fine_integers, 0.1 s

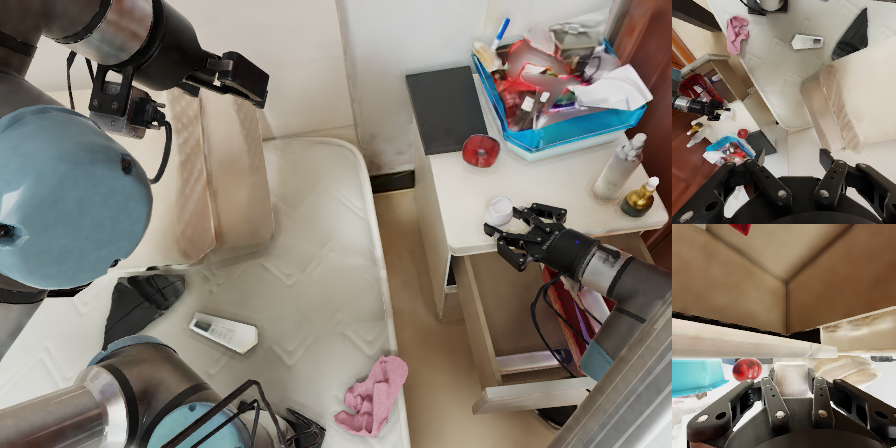R 525 -25 28, 41 88 -24, -91 42 -1, 52. L 374 316 414, 47 1 -88, 0 100 1, 87. Camera 66 5 752, 43 31 -85, 35 -92 -16
52482,-2525,2837,-10181,15855,7871,5152,37422,31644,41408,-24,26540,160,8731

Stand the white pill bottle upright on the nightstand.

52617,-2497,2435,-10133,15842,7932,1171,37422,31644,41412,-24,26539,159,8735
